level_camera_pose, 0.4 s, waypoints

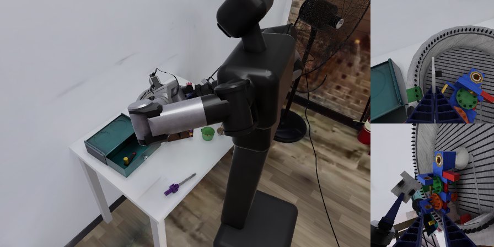R 3 885 1060, -89 46 7, 46 89 -1, 29. L -148 866 1039, -42 62 67, 86 3 51, 4. Camera 1044, 0 70 72, 100 -1 0
R501721515411546507546589499029 L463716510458562567586503551004

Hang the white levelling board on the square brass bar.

L462716512468579553592513536000
